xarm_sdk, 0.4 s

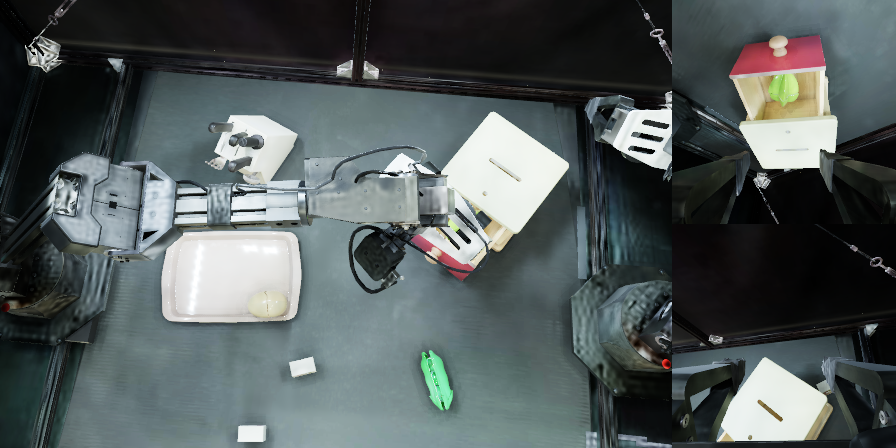R 227 -329 297, 74 22 -63, 3 -95 -30, 63. L 117 -151 205, 30 -38 -88, 70 71 -7, 55. Camera -151 -3 911, 31 2 -95, 9 -100 1
right.set_servo_cartesian([226.5, -329.2, 297.0, -154.7, -45.6, -16.7])
right.set_gripper_position(850)
left.set_servo_cartesian([116.7, -151.1, 205.2, -175.6, 28.3, 137.3])
left.set_gripper_position(752)

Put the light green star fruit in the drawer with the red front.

right.set_servo_cartesian([226.5, -329.2, 296.9, -154.7, -45.6, -16.7])
left.set_servo_cartesian([119.0, -150.7, 206.7, -175.5, 28.5, 137.7])
left.set_gripper_position(744)
